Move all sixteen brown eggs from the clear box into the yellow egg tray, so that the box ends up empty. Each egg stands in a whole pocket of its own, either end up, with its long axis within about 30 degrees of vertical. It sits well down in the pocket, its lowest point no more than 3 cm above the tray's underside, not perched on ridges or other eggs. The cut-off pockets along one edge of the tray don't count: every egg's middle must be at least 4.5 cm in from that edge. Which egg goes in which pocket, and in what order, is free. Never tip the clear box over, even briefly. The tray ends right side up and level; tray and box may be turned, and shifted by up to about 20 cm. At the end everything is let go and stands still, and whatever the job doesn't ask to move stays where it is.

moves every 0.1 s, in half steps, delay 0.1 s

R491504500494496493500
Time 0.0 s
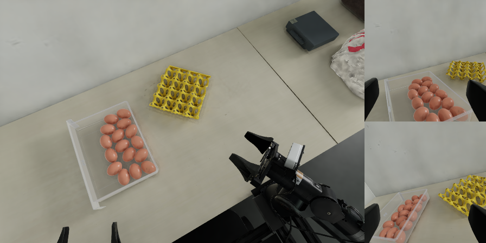C568 R538630290422504562558542570100 L448626242491501600599511509099

R482506501490494489500
R453514501475484473500
R430514499463478461500
R395524499442470448500
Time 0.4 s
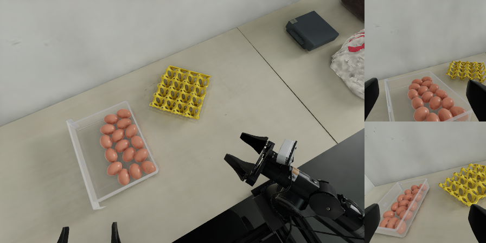C568 R534633290420519557559543569100 L448626242491501600599511509099

R374532498426468440500
R361542497420472429460
R361546497422478419460
R366550501444492409464
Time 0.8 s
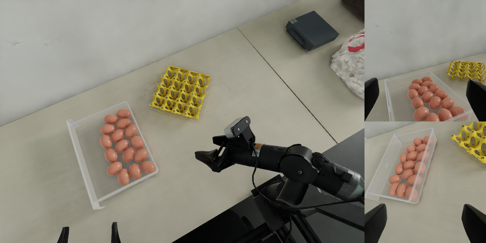C568 R513638289428564525564549560074 L448626242491501600599511509099

R370552505467502404484
R375550509497514413495
R378546513518522425500
R393538513524522452500
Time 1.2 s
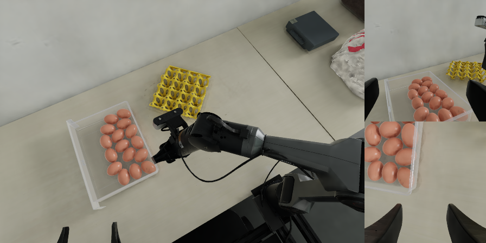C568 R489647289470595509582521553049 L448626242491501600599511509099

R408530514521518472500
R438518511515510487500
R457510512509506495500
R481502509505502498500
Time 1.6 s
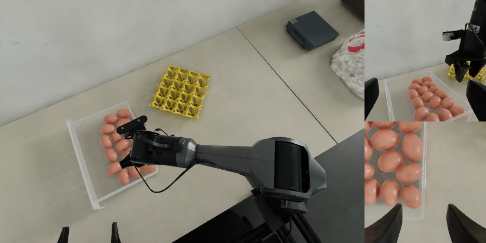C568 R474653290487597520588502548049 L448626242491501600599511509099

R492498507
R498496505
R499496506
R500496504
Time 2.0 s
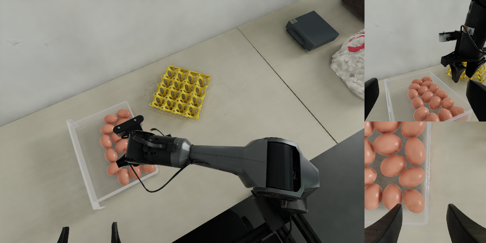C568 R472653290487597521588501548049 L448626242491501600599511509099

R500498504
R500498504
hold
hold
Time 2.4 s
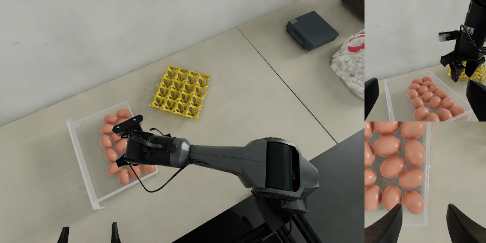C568 R472653291487597522588501548049 L448626242491501600599511509099

hold
hold
R500510500502500501500
R500522500504500502500
R504550500518502508500
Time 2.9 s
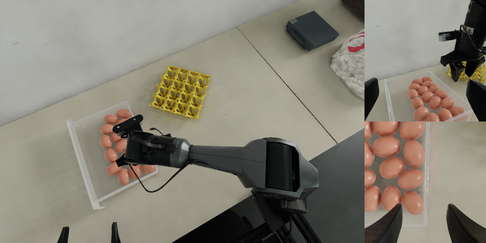C568 R472654291488597523588500548049 L448626242491501600599511509099

R502574501532500517500
R497580501536500523500
R491572500533498524500
R488556501520498520500
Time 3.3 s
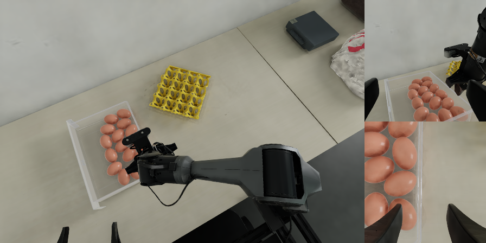C568 R474667291484591538588496547049 L448626242491501600599511509099

R491552500508498512500
R496542500
R498534499
R500520500
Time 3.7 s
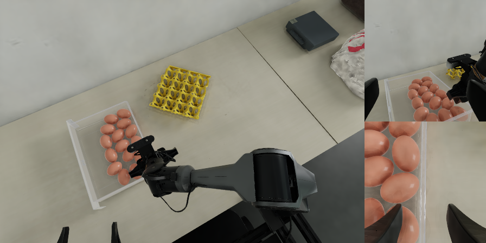C568 R473674292478587544588499547049 L448626242491501600599511509099

R501512498
R503508499
R503506499
R504506500
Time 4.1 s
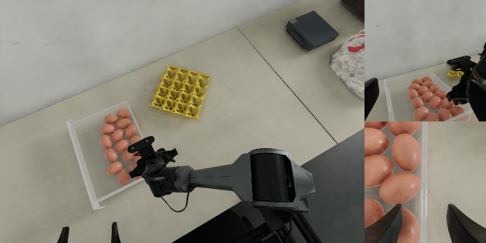C568 R472675292477587544588499547049 L448626242491501600599511509099

R504506500
R503506499
hold
hold
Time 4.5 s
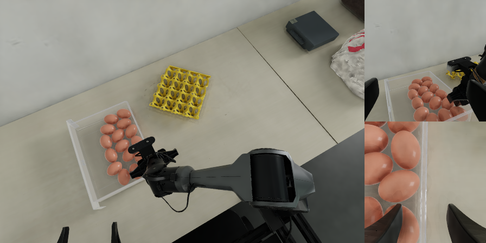C568 R473676291477587544588499547049 L448626242491501600599511509099

hold
hold
R500500500500500500460
R500500500500500500460
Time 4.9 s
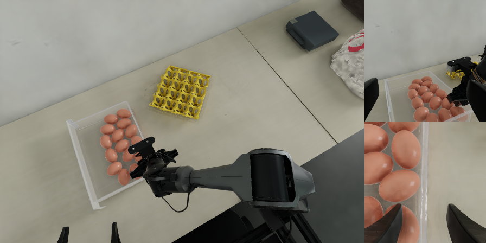C568 R473676291477587544588500548041 L448626242491501600599511509099

R500500500500500500473
R500500500500500500493
hold
hold
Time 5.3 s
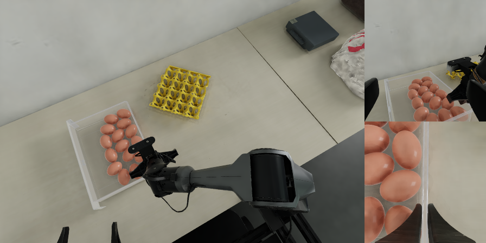C568 R473676291476587543588501547006 L448626242491501600599511509099

hold
R505500498501500498507
R511500496
R517500492
R525502489
R539502482
R548502476
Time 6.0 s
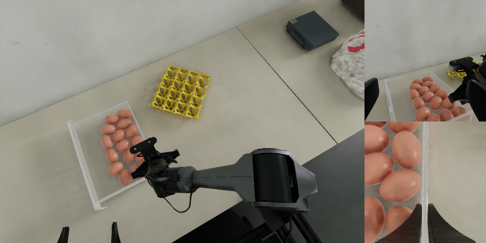C568 R474676291476587543588501547006 L448626242491501600599511509099

R557504471
R562504469
R560504468
R555504470
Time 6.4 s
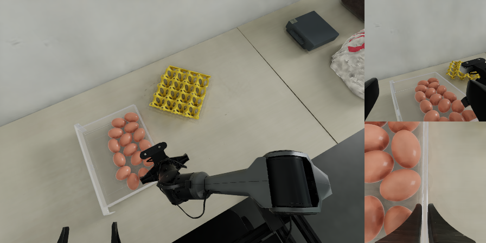C568 R482676286476587544588501547006 L448626242491501600599511509099

R546502475
R538502480
R531502485
R525502487
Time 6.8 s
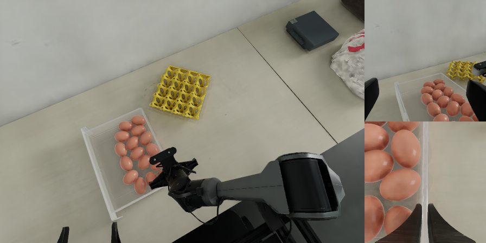C568 R489676283476587544588501547006 L448626242491501600599511509099

R519502491
R514502493
R511502496
R509502495
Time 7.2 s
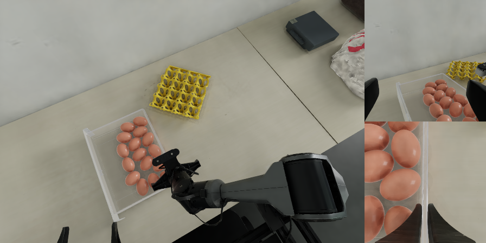C568 R490676282476587544588501547006 L448626242491501600599511509099

R509502495
R509502495
R508502497
R507502499
R505502498
R504502500
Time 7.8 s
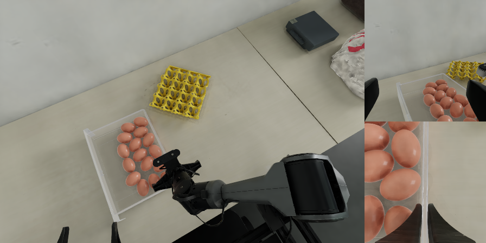C568 R491676282476587544588501547006 L448626242491501600599511509099

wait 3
R502500501501500498540
R502500501501500498540
R497498501499502502528
R491496500498502504508
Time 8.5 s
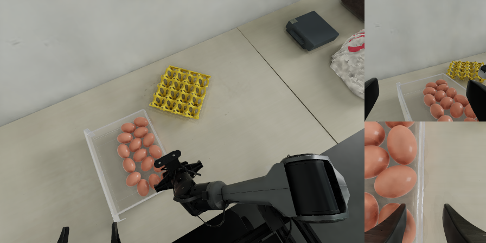C568 R493677282478587544588498548043 L448626242491501600599511509099

R491496500
R491496500
R491496500
R493496501
R496486500
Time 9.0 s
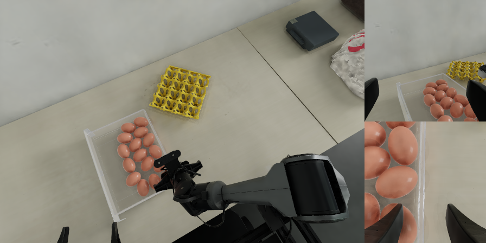C568 R492676281478587544588499547047 L448626242491501600599511509099

R496476498
R487450501
R477426503502498501500
R433432503507494510500
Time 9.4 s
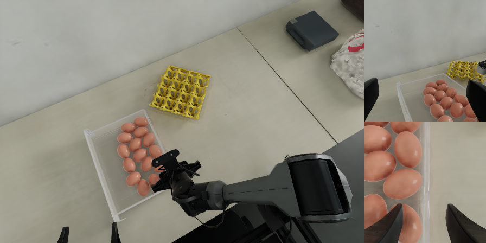C568 R490672281477587543588500547047 L448626242491501600599511509099

R394448502510492516500
R368470502515490520500
R360484503519488522500
R378492502517490516500
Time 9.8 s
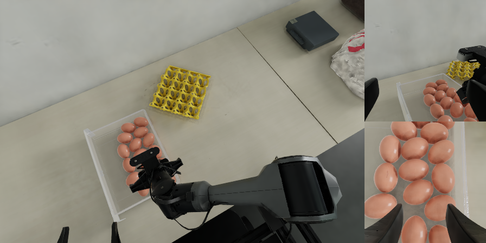C568 R472665281467582546586506550047 L448626242491501600599511509099

R394494502511492514500
R423496500507494508500
R447496500505496504500
R473498501
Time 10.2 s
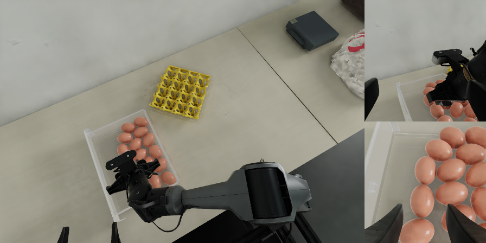C568 R455665281460577549584510553048 L448626242491501600599511509099

R490498502
R498498504
R501498503
R501498503
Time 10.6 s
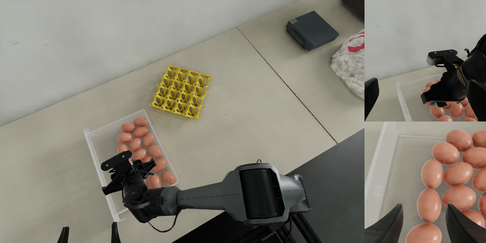C568 R453665281459577549584510554048 L448626242491501600599511509099

hold
hold
hold
hold
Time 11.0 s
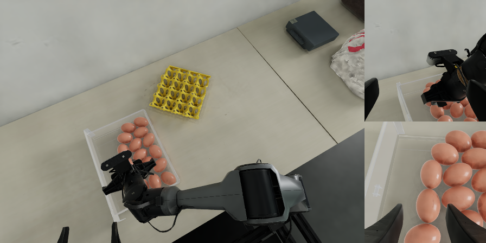C568 R453665281459577550584509554048 L448626242491501600599511509099

R493512506
R486526511
R477552518500502500500
R470572522497504501500
R477574518
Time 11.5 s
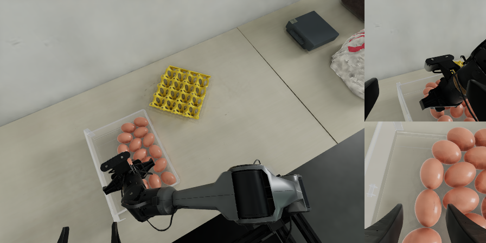C568 R452671283461577551583506555048 L448626242491501600599511509099

R486568511
R491548505
R495532502
R499520502
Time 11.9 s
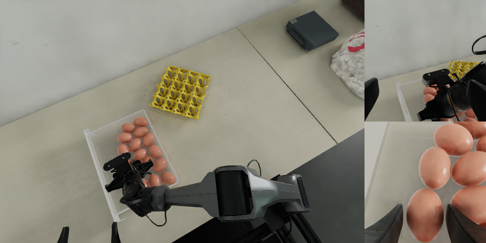C568 R449681284461577551584507554048 L448626242491501600599511509099

R501512503
R501508503
R503508503
R501506503
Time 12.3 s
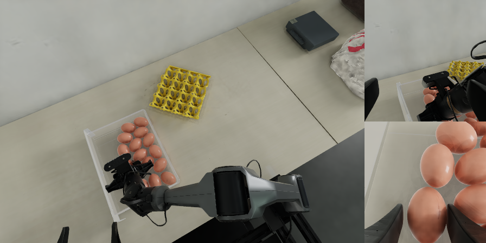C568 R449682284461577551584507554048 L448626242491501600599511509099

R501506503
R504506502
R502504501
hold
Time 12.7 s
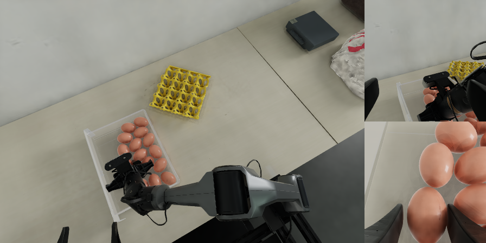C568 R449683284460577550584508554048 L448626242491501600599511509099

hold
hold
R500500500500500500489
R500500500500500500489
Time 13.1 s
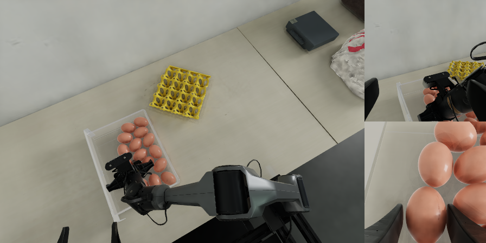C568 R449683284460577550584509553045 L448626242491501600599511509099

R500500500500500500494
R500500500500500500495
R500500500500500500495
R500484500500500500505
R500470500
R510442522497504501500
R518414543494508504500
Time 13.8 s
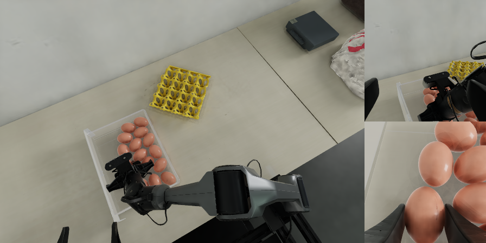C568 R449682284461578549584508554042 L448626242491501600599511509099

R538412592480526515500
R553424625468542523500
R564448641449562536500
R561462637435576547500
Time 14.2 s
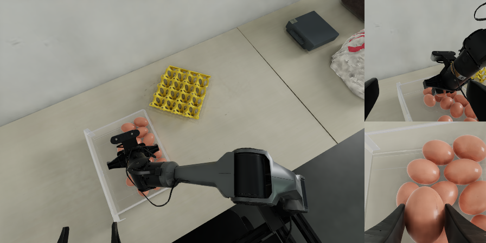C568 R455669300462580547591521536042 L448626242491501600599511509099

R556468624427584555500
R548468616424588558500
R545470615423588559500
R542466616422590561500
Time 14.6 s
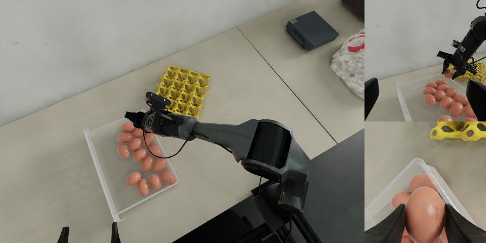C568 R466666323461586533584548474042 L448626242491501600599511509099

R539464618426590563500
R538466620426590563500
R540478621423588559500
R543482623421588559500
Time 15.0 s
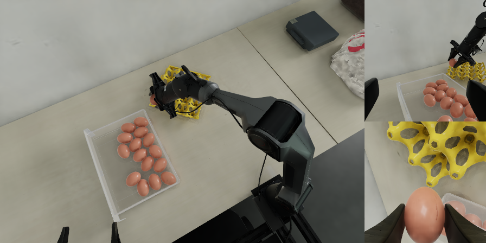C568 R474662345447582523536546419042 L448626242491501600599511509099

R547482629427580555500
R548482636434572549500
R543486623453552536500
R539490608469534525500
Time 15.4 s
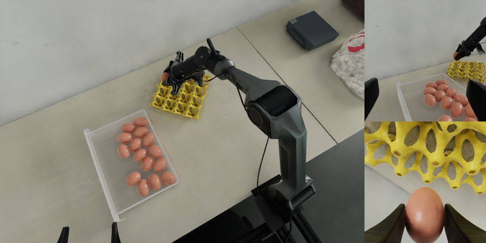C568 R483661369436574521483514402042 L448626242491501600599511509099

R523496570482516516500
R511498544489506510500
R499496517493500506500
R493492501496500505500
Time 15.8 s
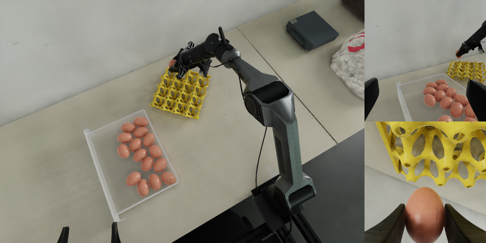C568 R489663383434571523471503404042 L448626242491501600599511509099

R492488494
R492488494
R492488494
R492488494
R494490495
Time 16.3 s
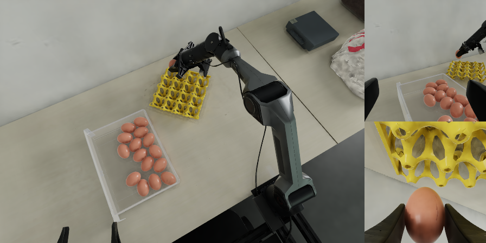C568 R489663384433571522471502404042 L448626242491501600599511509099

R494490495
R493490497
R495492498
R498494499
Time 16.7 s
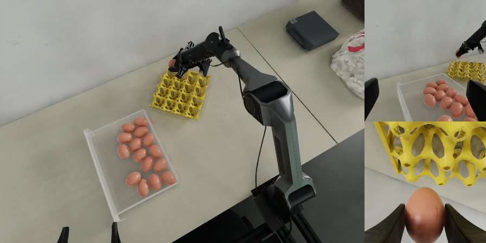C568 R489662383433571522470501405042 L448626242491501600599511509099

R498494499
R500496500
hold
hold
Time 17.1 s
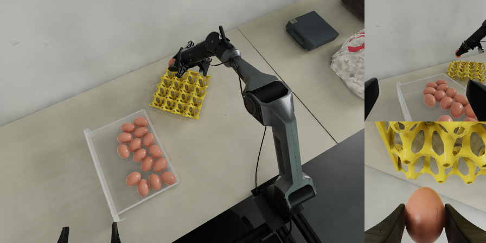C568 R489662383433571522470501405042 L448626242491501600599511509099

hold
R489512504501500503500
R480526506500504504500
R479550508501506507500
R479576508503508508500
R488576508503506503500
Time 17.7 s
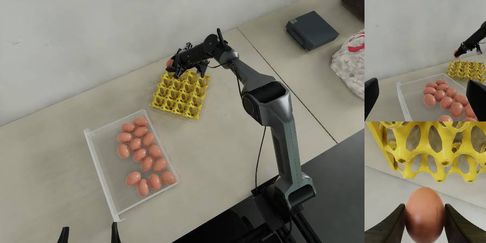C568 R486664384430568523469500405042 L448626242491501600599511509099

R498566505
R502540505
R502522505
R502516505
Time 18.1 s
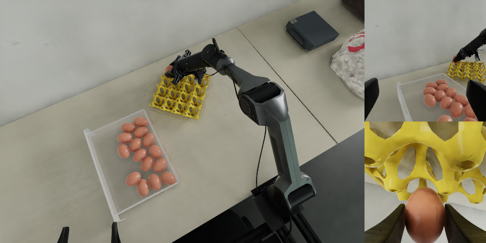C568 R485672384430567524467499406042 L448626242491501600599511509099

R503516503
R503516503
R503516503
R504514502
R502512501
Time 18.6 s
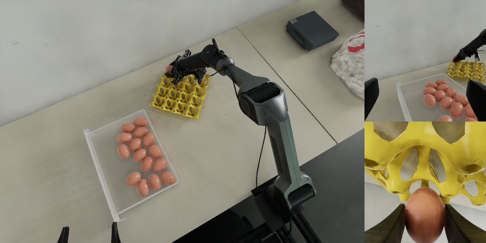C568 R485672384430567525467500406042 L448626242491501600599511509099

R500506500
R500502500
hold
hold
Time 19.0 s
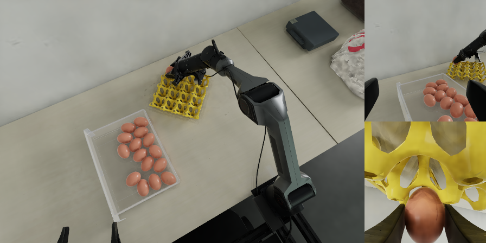C568 R485674384430567525466500406042 L448626242491501600599511509099

hold
R500500500500500500514
R500498500500500500507
hold
hold
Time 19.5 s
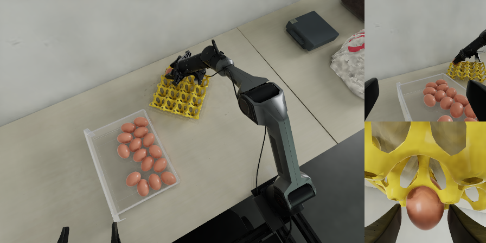C568 R485674384430567525466500406050 L448626242491501600599511509099

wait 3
R500484500
R500470500
R500432500
R498394499
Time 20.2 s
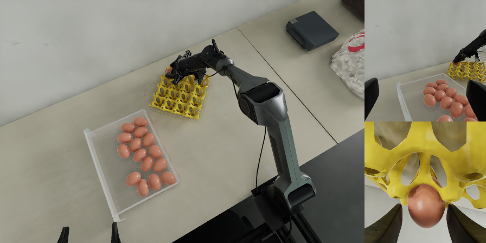C568 R485672385431567526466500406049 L448626242491501600599511509099

R471414458525464483500
R443450417548430467500
R427492386564404456500
R424514371567394453500
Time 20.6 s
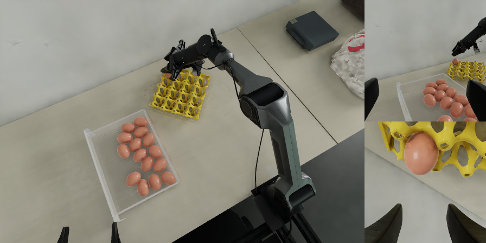C568 R479659378432570522487518403049 L448626242491501600599511509099

R437522373569392454500
R447522379570392457500
R454520383570390461500
R462518384569388463500
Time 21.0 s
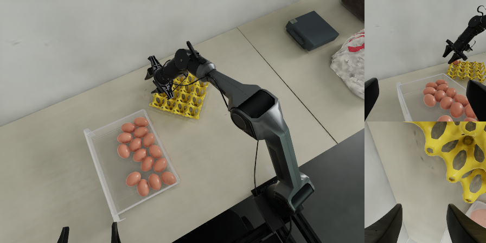C568 R467663356439579510550547427049 L448626242491501600599511509099

R469516385566386466500
R473516385565384468500
R480514388564382470500
R484514390563382472500
